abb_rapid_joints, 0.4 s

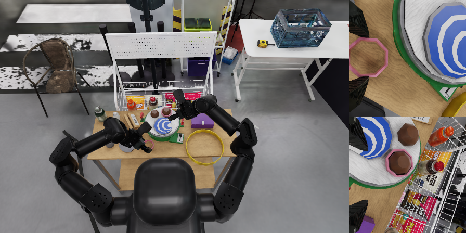R joints -84 -33 74 -81 -118 64 -41, 589 -64 250, 45 26 -85, 49 -87 -1, 83. L joints -75 53 -81 -114 91 65 12, 436 119 134, 25 -34 -91, -81 -59 0, 67. Camera -147 -31 1361, 54 -1 -84, -2 -100 1
T_ROB_R: MoveAbsJ [-83.6,-32.8,74.3,-80.5,-118.1,63.7,-41.5], vmax, fine, tool0;
T_ROB_R: g_MoveTo 83.4;
T_ROB_L: MoveAbsJ [-74.9,52.6,-81.4,-113.7,90.7,65.3,12.0], vmax, fine, tool0;
T_ROB_L: g_MoveTo 67.3;

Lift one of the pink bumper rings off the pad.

T_ROB_R: MoveAbsJ [-83.7,-27.0,73.8,-74.7,-113.1,64.5,-38.0], vmax, fine, tool0;
T_ROB_R: g_MoveTo 82.8;
T_ROB_L: MoveAbsJ [-73.5,52.4,-82.4,-112.9,88.1,63.7,10.7], vmax, fine, tool0;
T_ROB_L: g_MoveTo 61.4;
